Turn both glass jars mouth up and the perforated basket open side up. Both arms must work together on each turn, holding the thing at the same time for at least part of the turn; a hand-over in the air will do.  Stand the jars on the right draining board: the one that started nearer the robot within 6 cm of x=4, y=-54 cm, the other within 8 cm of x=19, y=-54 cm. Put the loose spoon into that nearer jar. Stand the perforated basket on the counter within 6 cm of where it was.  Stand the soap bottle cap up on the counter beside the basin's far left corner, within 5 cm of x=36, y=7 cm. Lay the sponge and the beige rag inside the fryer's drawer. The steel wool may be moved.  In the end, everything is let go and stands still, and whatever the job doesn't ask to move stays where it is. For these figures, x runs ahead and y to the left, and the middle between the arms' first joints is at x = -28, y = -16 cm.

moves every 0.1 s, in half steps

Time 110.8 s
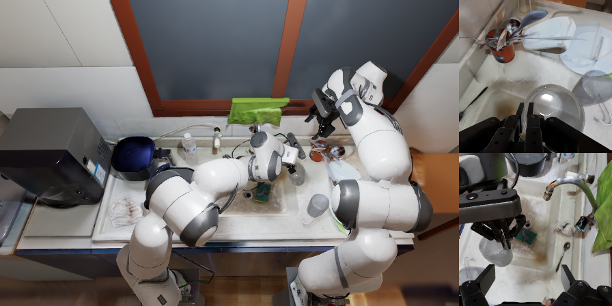C558 R586729422455589493481498598088e595655310 L578768403554582517532498405008e473665313

R512488593505498456500 L569576521495498522492
R512488595507498456500 L567576520495498522492
R514488597507500456500 L567576520495500522492
R509498577504500468500 L567576520495500522492
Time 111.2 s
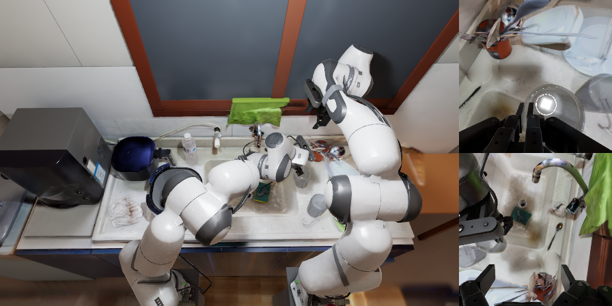C558 R588723433477597496480499598088e592657316 L586777404546587516535498406008e482673316

R504508556503500482500 L567578522495500522492
R503516538501500490500 L567576522497500522492
R504520526 L569576523497500520492
R503518522 L571572525499500516492
